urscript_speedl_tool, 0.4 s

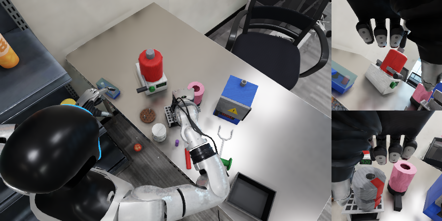R 43 659 347, -26 97 -1, -7 -3 -100, 70, tips 1 -59 140, 0 -154 135, 15 -88 86, 26 -92 78, 38 -100 70. L -193 644 353, 85 52 9, 14 -39 91, 70, tips -4 61 132, -4 156 130, 11 95 81, 26 99 78, 41 102 69. Camera 781, 0 89 45, 100 0 0

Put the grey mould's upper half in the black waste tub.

speedl(in_tool([-0.001, 0.002, 0.002, 0.00, 0.00, 0.01]), a=5) # right
rq_move(46) # right
set_thumb([0.000, 0.000, 0.000]) # right
set_index([0.000, 0.000, 0.000]) # right
set_middle([0.000, 0.000, 0.000]) # right
set_ring([0.000, 0.000, 0.000]) # right
set_little([0.000, 0.000, 0.000]) # right
speedl(in_tool([0.000, 0.000, 0.000, 0.00, 0.00, 0.00]), a=5) # left
rq_move(49) # left
set_thumb([0.000, 0.000, 0.000]) # left
set_index([0.000, 0.000, 0.000]) # left
set_middle([0.000, 0.000, 0.000]) # left
set_ring([0.000, 0.000, 0.000]) # left
set_little([0.000, 0.000, 0.000]) # left
